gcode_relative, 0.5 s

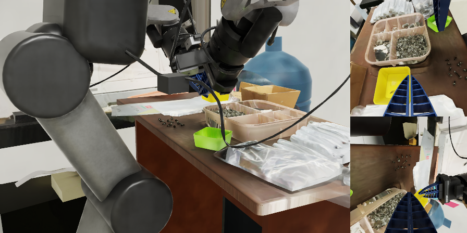R 215 -24 94, 11 73 -67, 10 66 74, 0. L 296 76 61, -1 -77 -64, -99 11 -12, 2. Camera -297 -723 267, 51 82 -26, 85 -53 0

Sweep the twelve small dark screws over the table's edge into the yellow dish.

T2 G91 G1 X-17.7 Y1.8 Z-0.8 A0.0 B0.0 C0.0 S0.0
